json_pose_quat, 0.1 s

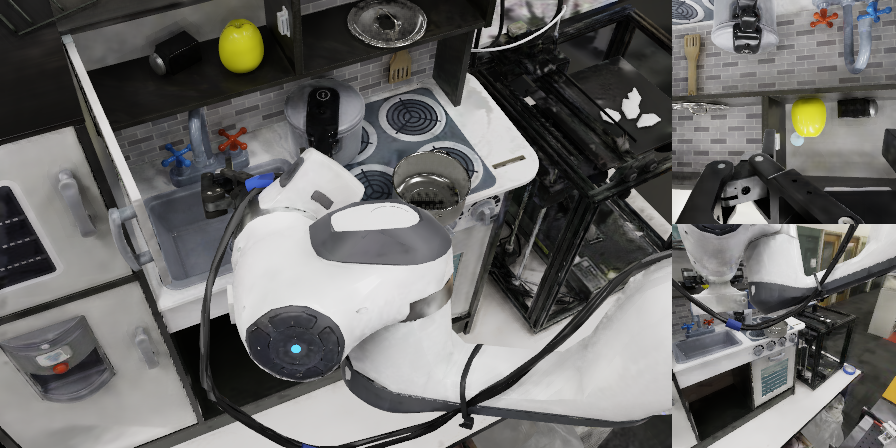R 585 348 798, 88 -23 -41, 26 97 1, 79. Camera 58 501 1399, 55 -25 -80, -41 -91 0
{"arm": {"position": [0.585, 0.348, 0.798], "rotation": [0.539, 0.112, 0.832, -0.065], "gripper": 0.079}}

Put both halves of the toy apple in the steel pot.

{"arm": {"position": [0.628, 0.323, 0.800], "rotation": [0.538, 0.119, 0.831, -0.070]}}
